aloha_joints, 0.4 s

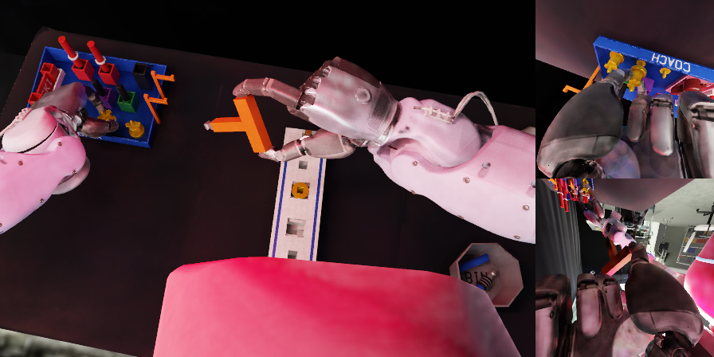R joints 99 -34 -27 90 -77 -44 28, 431 79 279, 3 87 -50, -58 -39 -72, 73, tips -61 -48 201, -61 -137 202, -28 -75 101, -8 -76 93, 11 -84 84. L joints 64 -62 4 80 -74 -13 -34, 522 385 42, 24 -22 -94, 64 77 -2, 16, tips -45 83 193, -45 108 192, -28 79 96, -7 80 91, 13 87 82. Camera 172 37 790, 34 4 -94, 13 -99 0
[1.123, -1.076, 0.071, 1.396, -1.300, -0.234, -0.588, 0.17, -0.045, 0.083, 0.193, -0.045, 0.108, 0.192, -0.028, 0.079, 0.096, -0.007, 0.080, 0.091, 0.013, 0.087, 0.082, 1.732, -0.597, -0.472, 1.572, -1.339, -0.773, 0.480, 0.78, -0.061, -0.048, 0.201, -0.061, -0.137, 0.202, -0.028, -0.075, 0.101, -0.008, -0.076, 0.093, 0.011, -0.084, 0.084]

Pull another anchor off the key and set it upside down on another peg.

[1.114, -1.063, 0.068, 1.379, -1.301, -0.245, -0.578, 0.00, -0.045, 0.083, 0.193, -0.045, 0.108, 0.192, -0.028, 0.079, 0.096, -0.007, 0.080, 0.091, 0.013, 0.087, 0.082, 1.732, -0.597, -0.472, 1.572, -1.339, -0.773, 0.480, 0.32, -0.061, -0.047, 0.201, -0.061, -0.137, 0.202, -0.028, -0.075, 0.101, -0.008, -0.076, 0.093, 0.011, -0.084, 0.084]
